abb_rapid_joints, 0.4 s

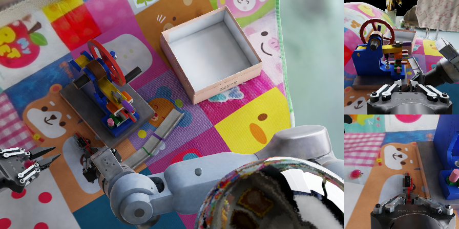R joints -26 79 -50 98 77 -19 74, 448 134 9, 68 19 -71, 26 -97 0, 11. L joints 8 -7 44 -103 -55 -1 47, 415 197 170, 24 -82 -53, -96 -28 0, 19. Camera 33 93 1113, 35 -15 -92, -40 -92 0
T_ROB_R: MoveAbsJ [-25.8,79.4,-50.0,98.0,76.6,-19.2,74.5], vmax, fine, tool0;
T_ROB_R: g_MoveTo 11.1;
T_ROB_L: MoveAbsJ [7.7,-6.9,43.9,-102.8,-55.1,-0.7,47.5], vmax, fine, tool0;
T_ROB_L: g_MoveTo 18.8;

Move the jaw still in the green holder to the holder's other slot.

T_ROB_R: MoveAbsJ [-25.8,79.3,-49.9,99.2,77.0,-19.7,75.8], vmax, fine, tool0;
T_ROB_R: g_MoveTo 26.1;
T_ROB_L: g_MoveTo 19.1;
